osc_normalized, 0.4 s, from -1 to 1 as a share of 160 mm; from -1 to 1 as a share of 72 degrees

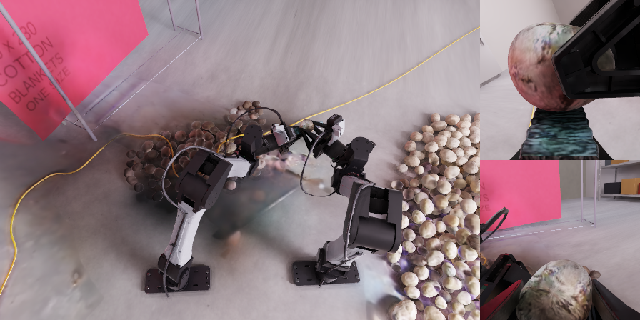R 394 -202 242, 78 62 6, 63 -78 -4, 45. L 416 -190 196, 30 -95 9, -88 -31 -36, 23. Camera -166 25 929, 55 0 -84, -4 -100 -2

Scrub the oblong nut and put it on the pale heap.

[0.091, -0.181, -0.052, 0.009, 0.022, -0.067, 1.00, -0.013, 0.004, -0.011, 0.000, 0.001, -0.004, 1.00]
